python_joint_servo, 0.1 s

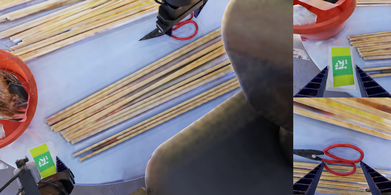R joints -42 -22 34 -79 -40 99 -54, 335 -140 46, -8 -1 -100, 7 -100 0, 85. L joints 41 48 -7 -116 33 11 88, 224 347 59, 72 -15 -68, -21 -98 0, 59. Camera 86 143 961, 15 -10 -98, -56 -83 0
right.servo_j([-0.734, -0.384, 0.587, -1.382, -0.690, 1.733, -0.944])
right.gripper.move(0.085)
left.servo_j([0.721, 0.832, -0.120, -2.020, 0.575, 0.186, 1.535])
left.gripper.move(0.059)

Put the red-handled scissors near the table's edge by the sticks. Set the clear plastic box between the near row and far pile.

right.servo_j([-0.676, -0.387, 0.607, -1.491, -0.674, 1.762, -0.886])
right.gripper.move(0.044)
left.servo_j([0.681, 0.766, -0.121, -2.057, 0.532, 0.275, 1.543])
left.gripper.move(0.018)
